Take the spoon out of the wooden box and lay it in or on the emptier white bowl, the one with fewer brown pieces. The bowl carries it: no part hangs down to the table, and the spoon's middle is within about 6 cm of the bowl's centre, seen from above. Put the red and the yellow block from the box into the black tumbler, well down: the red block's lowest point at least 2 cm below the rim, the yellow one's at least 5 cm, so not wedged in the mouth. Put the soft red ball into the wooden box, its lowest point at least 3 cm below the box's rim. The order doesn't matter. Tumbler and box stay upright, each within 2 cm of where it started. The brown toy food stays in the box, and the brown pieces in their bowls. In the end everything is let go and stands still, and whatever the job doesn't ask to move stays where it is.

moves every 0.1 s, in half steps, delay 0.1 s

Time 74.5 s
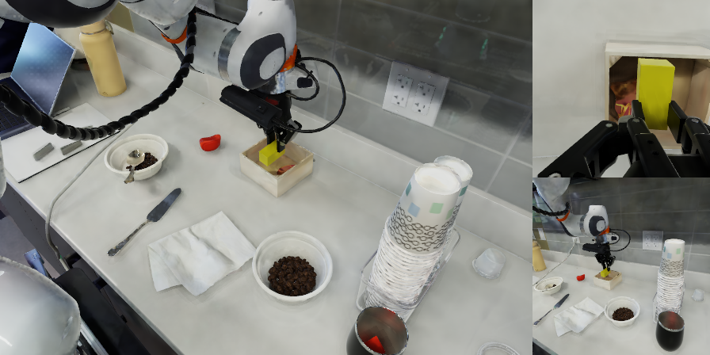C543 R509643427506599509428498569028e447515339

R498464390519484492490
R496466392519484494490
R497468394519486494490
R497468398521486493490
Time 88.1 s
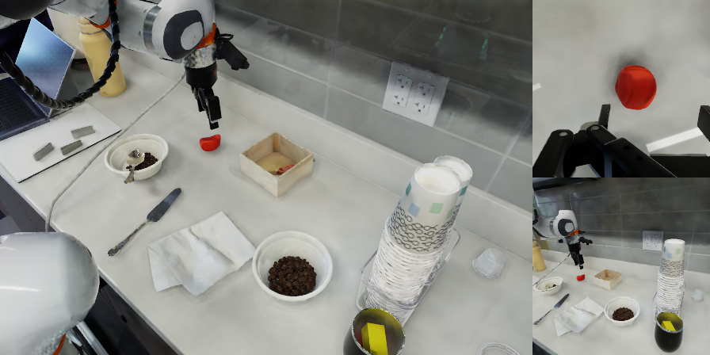C543 R465647462502600504545503411081e422529360

R482530512491494504500
R484528510491494506500
R484528504491496506500
R485528499492498508500
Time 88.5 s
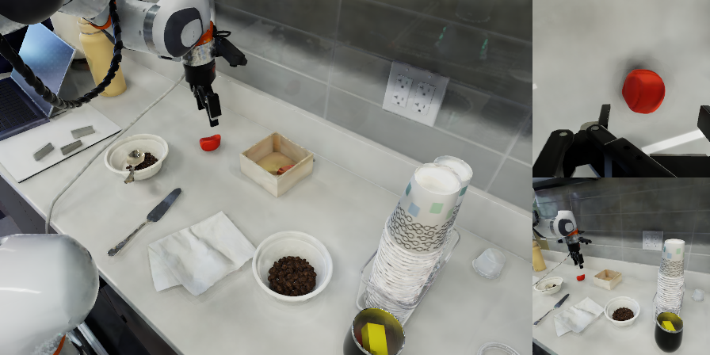C543 R464648464504600503547501412081e422531361

R487528495492498508500
R486526493492500508500
R484526491492500508500
R484526491492500508500
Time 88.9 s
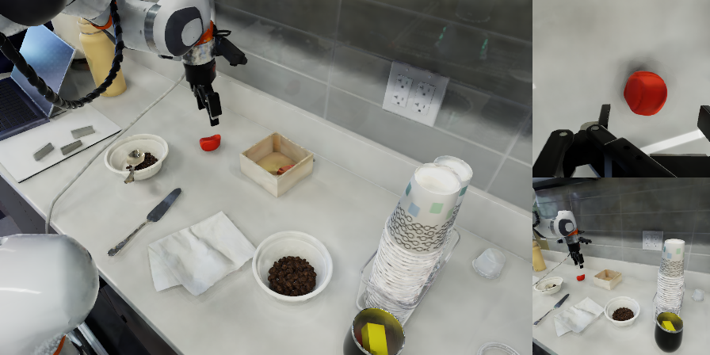C543 R464648464503600502548500412081e423532362

R487524495494500508500
R493516497
R496508499
hold
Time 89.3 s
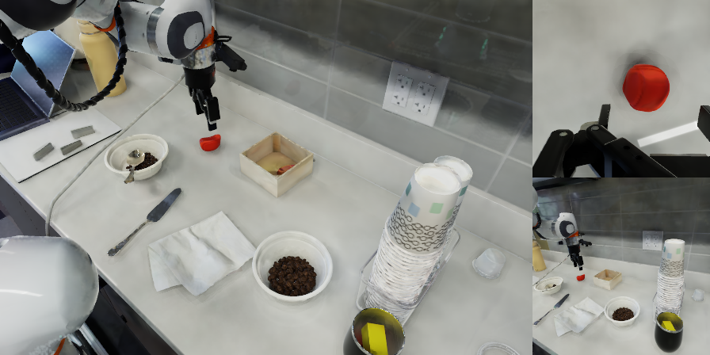C543 R463651464501600499548499412081e424533363

R496496501
R496496501
R498498498
hold
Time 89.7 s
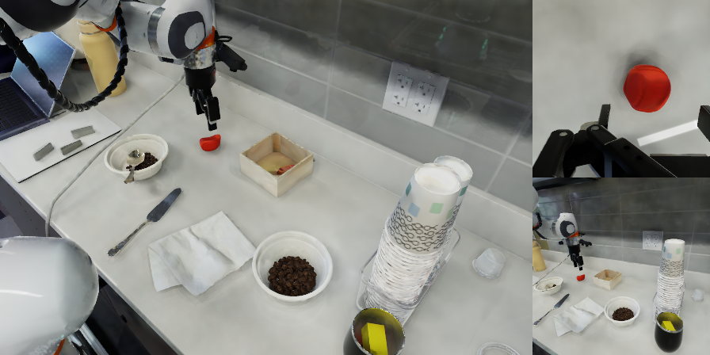C543 R463651464500600499548499412081e424533364

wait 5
R502526502502500500505
R507550505502500500505
R510572506
R510588508
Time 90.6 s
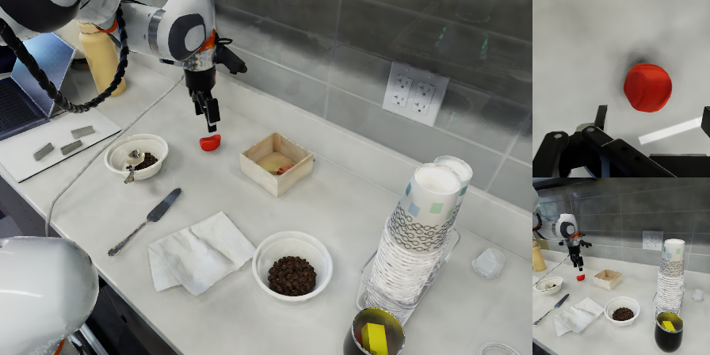C543 R462655463499600499546499411086e424535365

R510588508
R508580508
R507554511504496499460
R507528513504496499460e515516511
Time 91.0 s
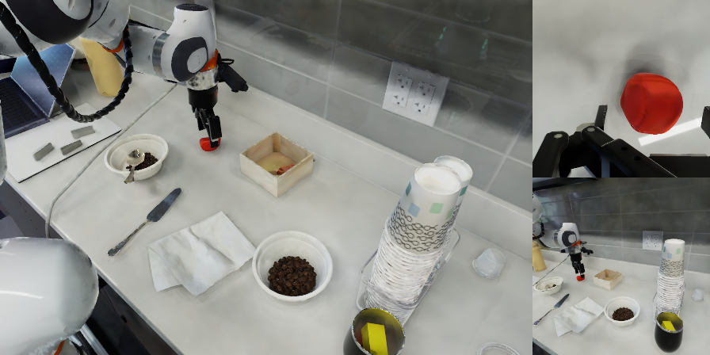C543 R463667462500600498546498411083e425540368

R505510515504496499460e515508505
R508500517504496499460
R510498516503494497460
R511498514503494497460
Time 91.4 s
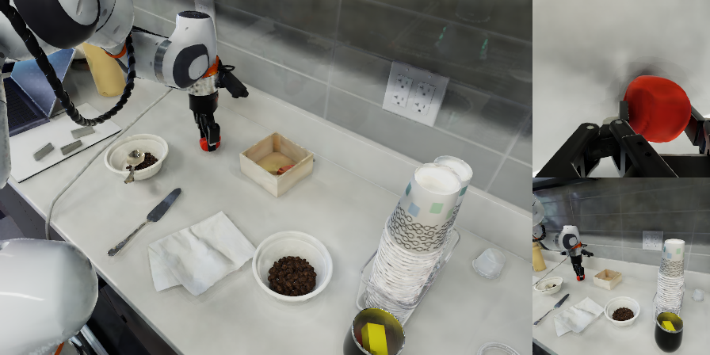C543 R462668463498600498546499411042e426541369

R508500510503494495460
R506502507502496498460
R505502503500498498460
R502502500500500498460
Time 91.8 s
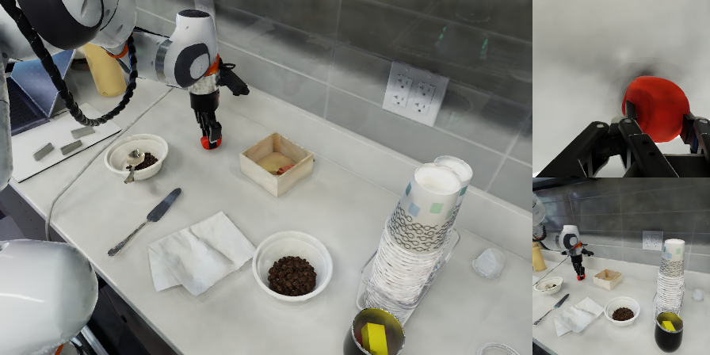C543 R463668464499600500548500412039e426541369

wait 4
R499486496
R498468492
R498448490
R497430488
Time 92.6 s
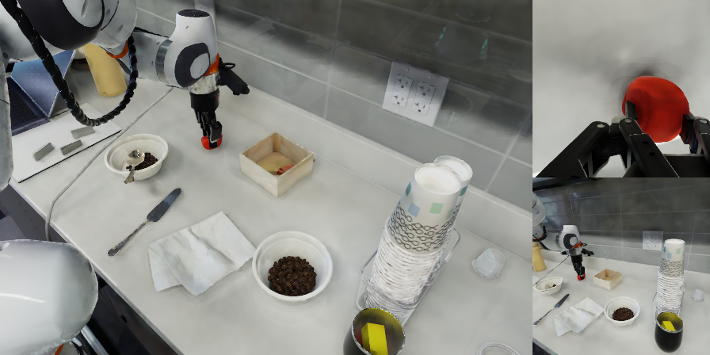C543 R464667465500600500548500413039e426540368

R497414488
R494406483
R494402481
R492404481496504501490
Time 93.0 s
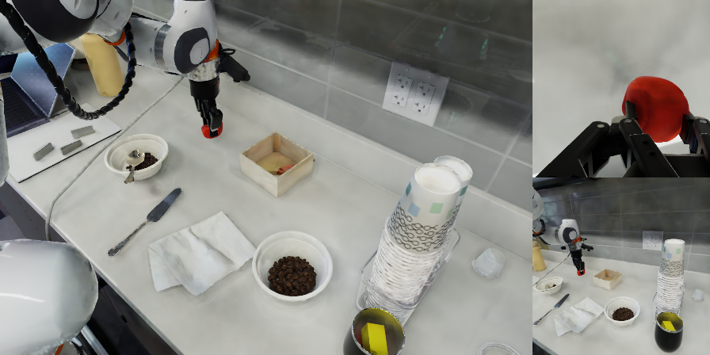C543 R465656466501600502549501413039e427536366

R492428481494504501490
R491454479494504501490
R491476479494504501490
R493488479494504501490
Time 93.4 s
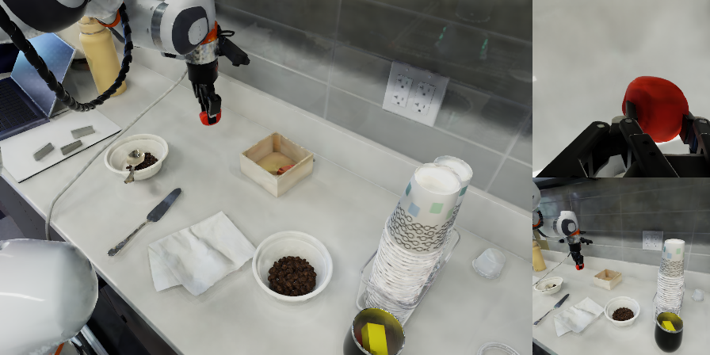C543 R464648466500600502549502413038e427533363

R494490481494504501490
R494490481496504501490
R495490485
R493490489
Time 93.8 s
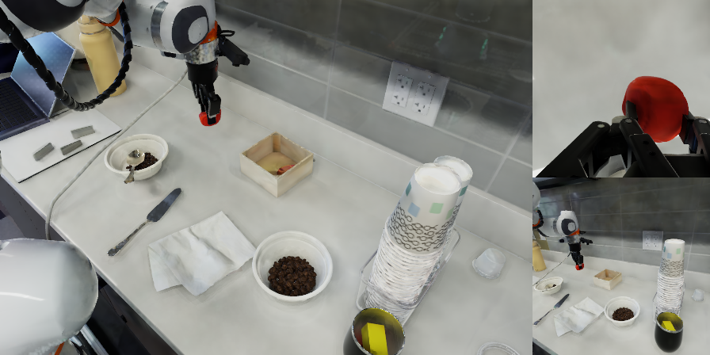C543 R464648465500600500548500412038e426532363

R493492489
R496496491
R498498492
R499500496
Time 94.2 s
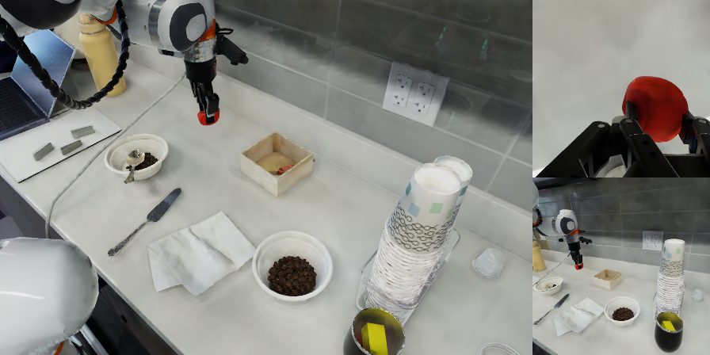C543 R464647464500600500548500412038e426531362

hold
hold
R501502504
R501502504
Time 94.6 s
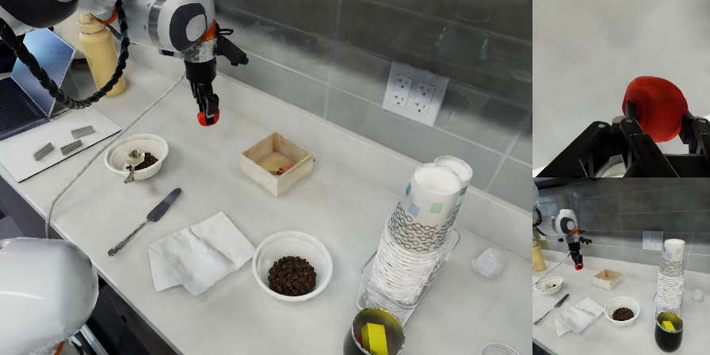C543 R464647463500600500547500412037e426530361

R501502504
R499502504
R501502504
R501502504
R501502504
R513492485500514500490
R525482464500530500490
R535474447500546500490
R537468436500552500490
R534466435502556502490
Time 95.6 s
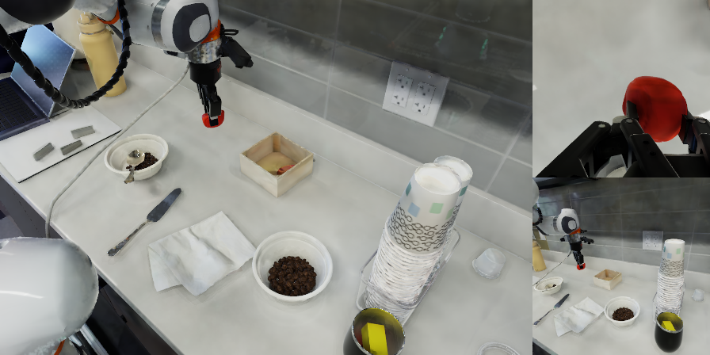C543 R469645458501600499532499405037e426528359

R531468438502556502490
R528470444503556503490
R527474449503556503490
R531476454503556503490
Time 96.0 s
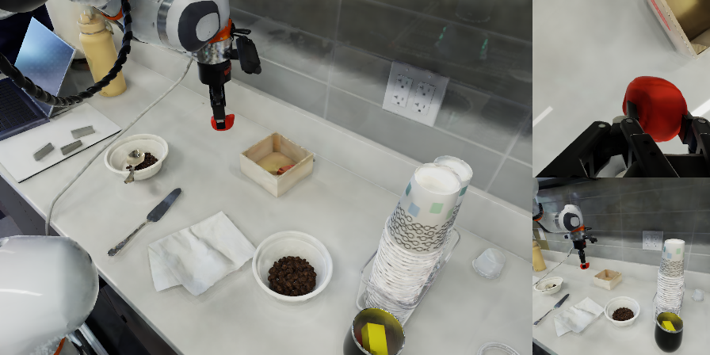C543 R475641450501600499506499400037e426523354

R533478458502556502490
R542482460502556502490
R552482459502556502490
R559490470502556502490e522492489
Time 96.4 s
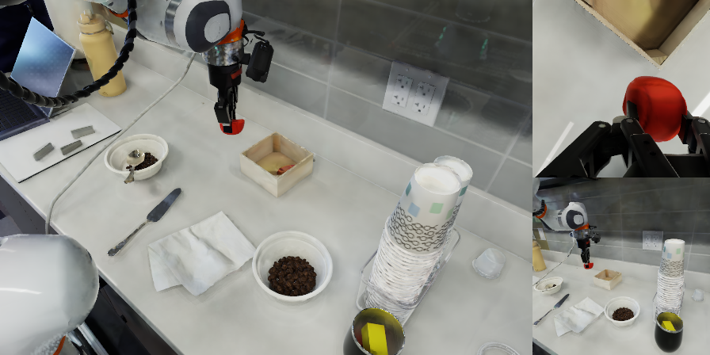C543 R482639443501600498479499402037e427521351

R565496479504556501490e524500499
R567504495504556501490
R569510507504556501490
R569518515502558502490
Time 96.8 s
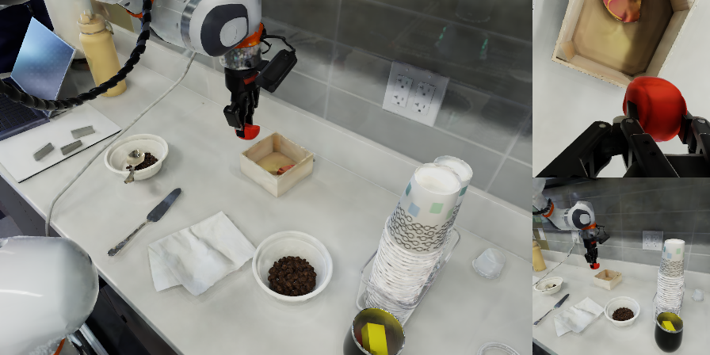C543 R491639438500600499453499412037e430521351

R571526525502558500490
R568542530500548498490
R563554533500540498490
R548572532498526498490
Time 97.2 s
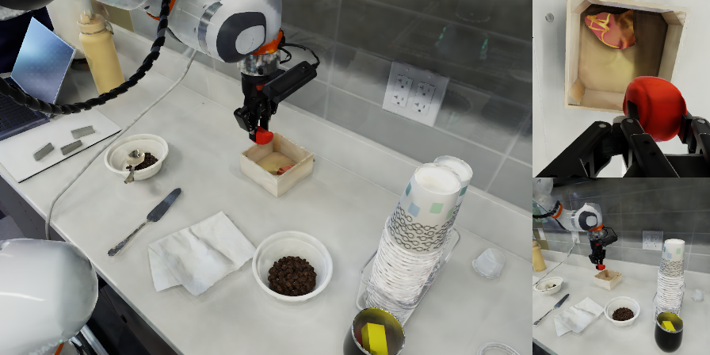C543 R499643438499600500433500426036e432524355

R536584533500516498490
R526590533500508498490
R518594533
R513588530
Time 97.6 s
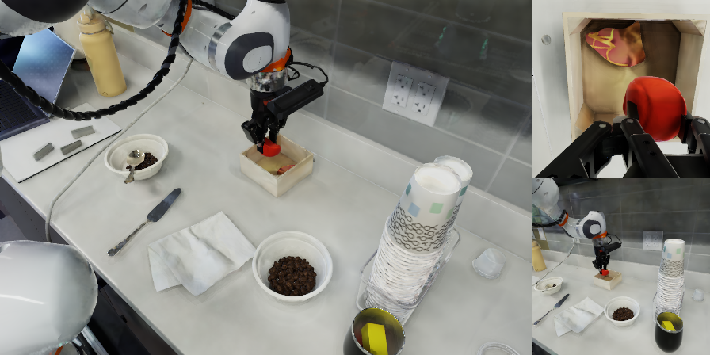C543 R502652439500600499428499430036e434530360

R510580526e526550535
R510556524502500500532e526538525
R512532524502500502532
R512514524502500502532
